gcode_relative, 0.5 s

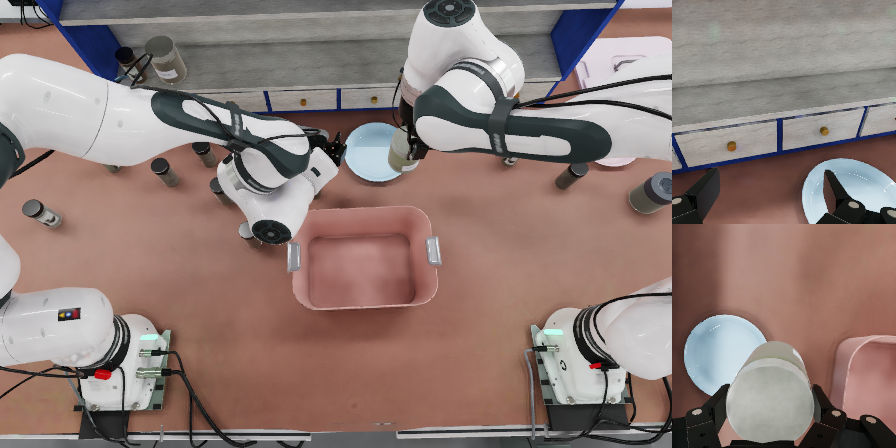R 393 -132 253, 3 -1 -100, -99 -11 -3, 71. L 456 62 198, 87 -22 -45, -24 -97 2, 86. Camera -88 27 1045, 35 0 -94, -1 -100 -1

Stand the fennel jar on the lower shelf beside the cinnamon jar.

T1 G91 G1 X28.3 Y-12.5 Z-4.3 A0.0 B0.1 C-13.9 S31.1
T2 G91 G1 X-22.6 Y-68.0 Z-0.3 A0.0 B0.0 C-4.5 S86.3
